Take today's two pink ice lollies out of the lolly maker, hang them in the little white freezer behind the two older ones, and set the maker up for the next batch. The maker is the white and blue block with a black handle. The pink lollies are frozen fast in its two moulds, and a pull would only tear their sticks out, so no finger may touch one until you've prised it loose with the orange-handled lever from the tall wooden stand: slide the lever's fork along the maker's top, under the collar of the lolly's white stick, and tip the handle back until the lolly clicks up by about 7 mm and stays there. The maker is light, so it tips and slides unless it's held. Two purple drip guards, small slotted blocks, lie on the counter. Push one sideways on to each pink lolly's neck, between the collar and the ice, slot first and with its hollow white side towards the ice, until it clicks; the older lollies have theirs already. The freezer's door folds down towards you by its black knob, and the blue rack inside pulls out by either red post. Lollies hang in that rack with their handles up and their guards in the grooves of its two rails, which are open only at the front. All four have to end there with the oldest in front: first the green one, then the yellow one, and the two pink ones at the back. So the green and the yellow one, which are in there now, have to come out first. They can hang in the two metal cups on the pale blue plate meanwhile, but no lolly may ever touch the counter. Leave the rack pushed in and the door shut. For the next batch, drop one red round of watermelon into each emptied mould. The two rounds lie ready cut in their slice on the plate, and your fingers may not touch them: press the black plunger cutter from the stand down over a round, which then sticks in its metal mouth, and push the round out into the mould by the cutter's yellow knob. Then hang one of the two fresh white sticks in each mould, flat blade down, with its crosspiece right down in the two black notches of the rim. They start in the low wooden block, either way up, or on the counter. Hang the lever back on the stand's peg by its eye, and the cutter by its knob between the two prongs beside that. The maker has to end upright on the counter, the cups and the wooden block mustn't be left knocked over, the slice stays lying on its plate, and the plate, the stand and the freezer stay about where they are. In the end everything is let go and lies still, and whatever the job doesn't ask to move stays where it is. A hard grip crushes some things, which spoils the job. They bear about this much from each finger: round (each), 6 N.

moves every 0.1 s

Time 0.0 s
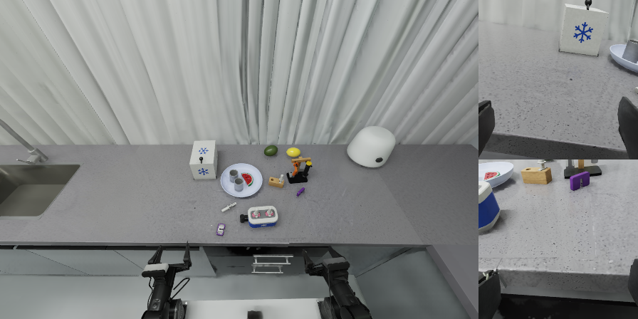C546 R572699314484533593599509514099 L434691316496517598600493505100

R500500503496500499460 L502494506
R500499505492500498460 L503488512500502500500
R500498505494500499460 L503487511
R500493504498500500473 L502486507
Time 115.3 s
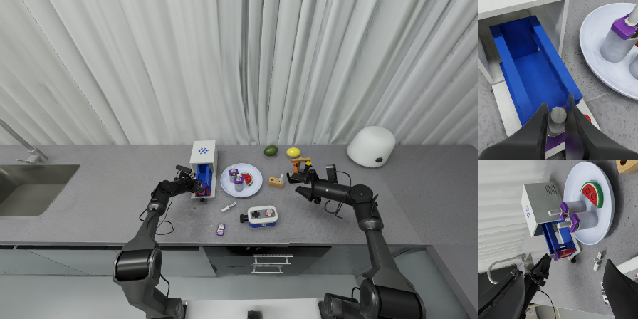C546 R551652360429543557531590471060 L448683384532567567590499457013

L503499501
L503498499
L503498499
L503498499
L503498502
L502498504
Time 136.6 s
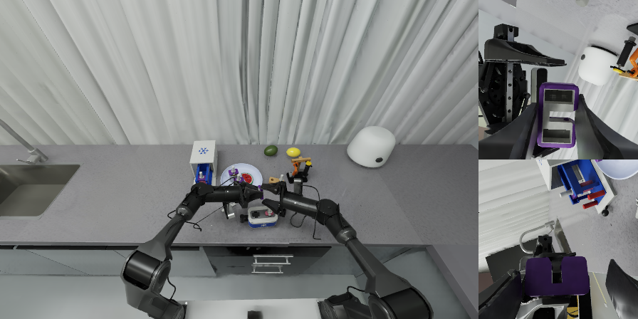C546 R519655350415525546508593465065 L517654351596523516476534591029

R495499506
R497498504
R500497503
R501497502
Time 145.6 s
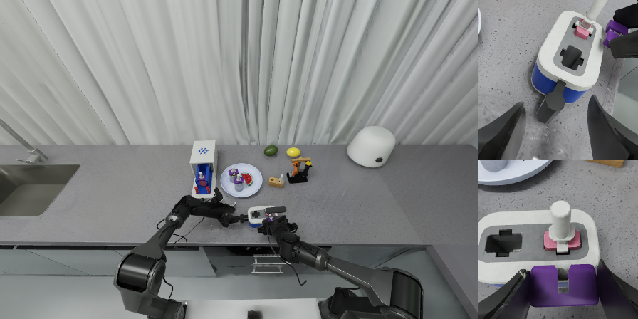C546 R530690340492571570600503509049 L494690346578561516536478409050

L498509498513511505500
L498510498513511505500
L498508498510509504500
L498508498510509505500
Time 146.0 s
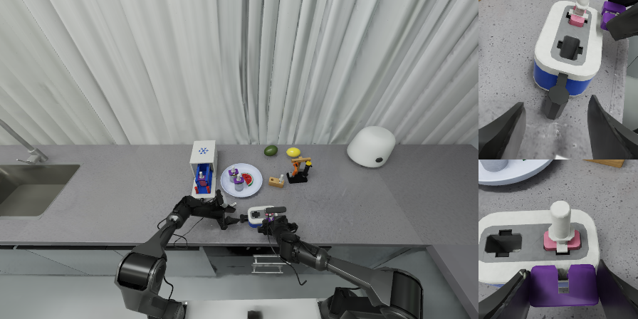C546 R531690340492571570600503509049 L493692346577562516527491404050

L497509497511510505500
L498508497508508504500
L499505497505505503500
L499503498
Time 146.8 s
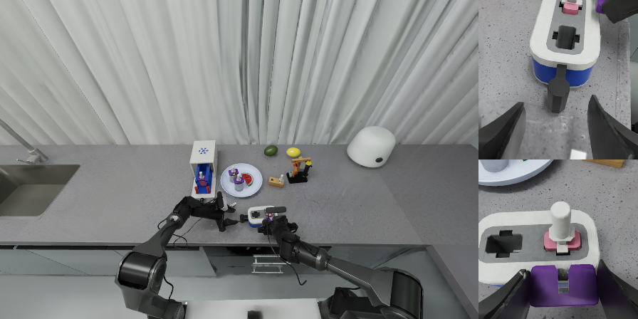C546 R530690340492571570600503509049 L492694346576564516520500402050

L500501498
hold
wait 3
L507506501
L512511502
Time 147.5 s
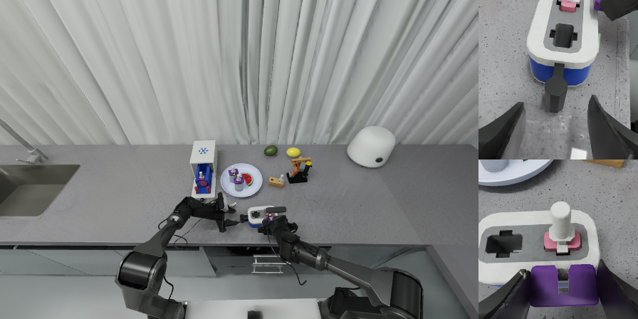C546 R530690340492571570600503509049 L493695346575564515518501402050

L512511502
L512510504
L511508504
L511508504
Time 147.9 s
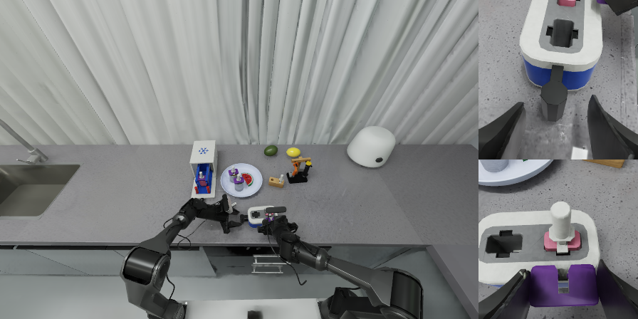C546 R530690340492571570600503509049 L497699346575565515518501402050

L509505503
L508505503
L507504503
L508504503
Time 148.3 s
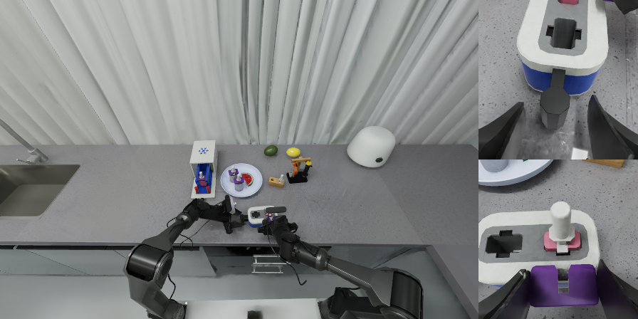C546 R530690340492571570600503509049 L499701347575565515518501402050

L508504503
L507503503
L505501502
L503499502
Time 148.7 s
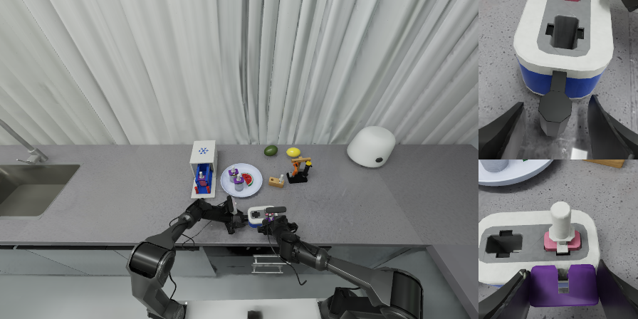C546 R530690340492571570600503509049 L500702347574565515518501402050

L502498502
L502498501
L501498501
L501497501
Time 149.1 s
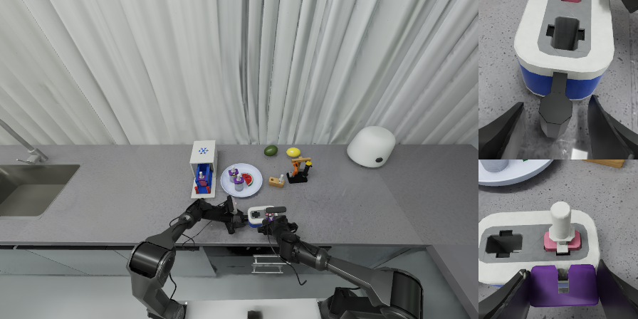C546 R530690340492571570600503509049 L501702347575565515519501402050

L501498501499499499460
L501498501499499499460
L501499501499499499465
L500499501500500500481
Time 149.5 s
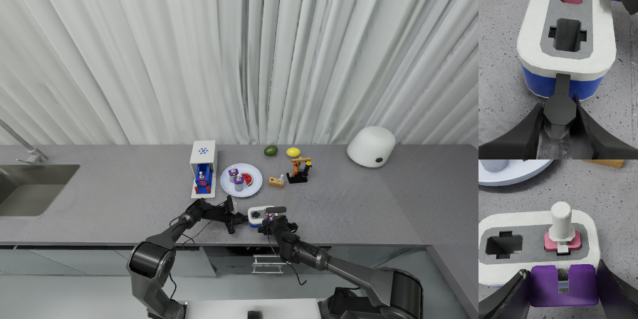C546 R530690340492571570600503509049 L501702347575565515519501402020

L500499501500500500481
L500499501500500500481
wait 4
R500501504501500499490
R500502507
R500503510502499498490
R499505512502498496490
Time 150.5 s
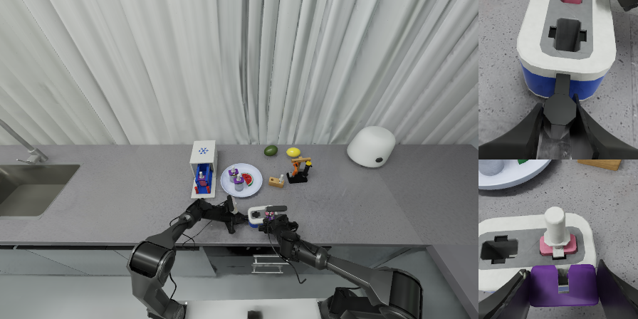C546 R531690342493570571600502508049 L501702347575565515519501402020

R498505509502498497490
R497503505501498498490
R497502503
R498502502
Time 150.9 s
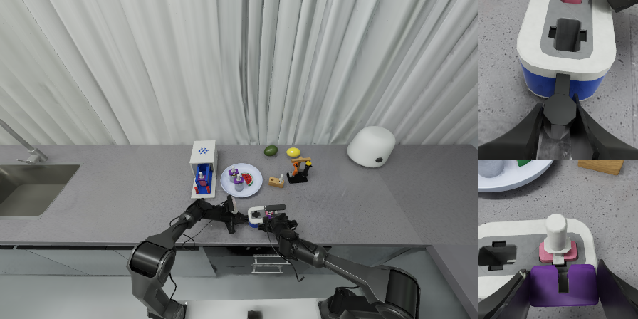C546 R531690343493570571600501508049 L501702347575565515519501402020

R498503502
R498503501
R498502505
R498500508
R498499511
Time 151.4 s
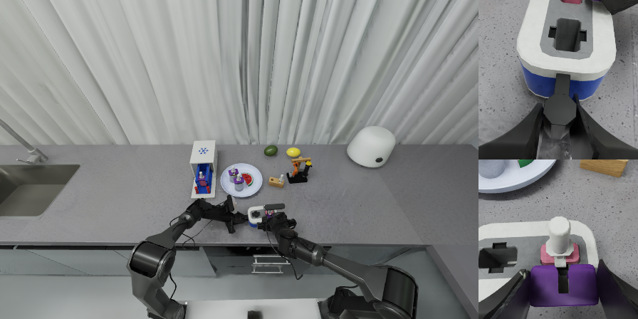C546 R531690345493570572600500509049 L501702348575565515520501402020

R498500512
R498500511 L501500498
R498500509 L501500498
R499500508 L501500498
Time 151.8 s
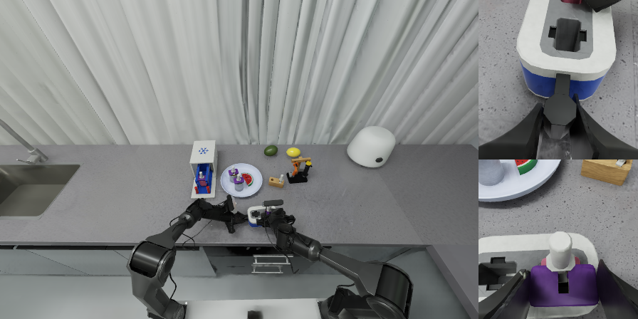C546 R530690349494569572600499510049 L501702348575565515520501402020

R499500508 L501500498
R500500507 L501500498
R500501508 L501500498
R500501505
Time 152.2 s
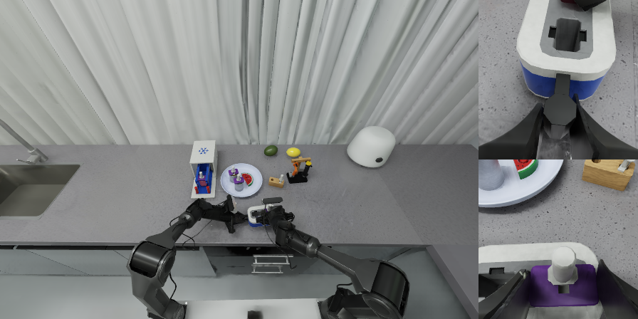C546 R530690351493569572599499510049 L501702348575565516520500402020

R500501502
hold
hold
hold
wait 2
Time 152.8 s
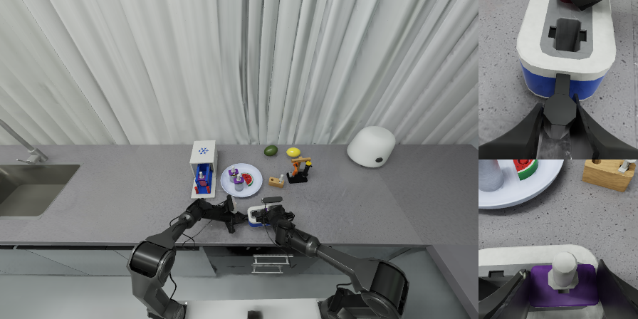C546 R530690352493569572600499510049 L501702348575565516520501402020

R500500501
R499500503
R499500505
R499500505
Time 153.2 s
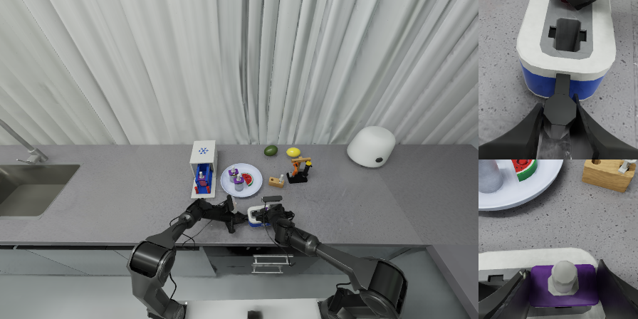C546 R530690353493570571600500509049 L501702348575565516520501402020

R499500503
R499500502
R499500502
R499500502
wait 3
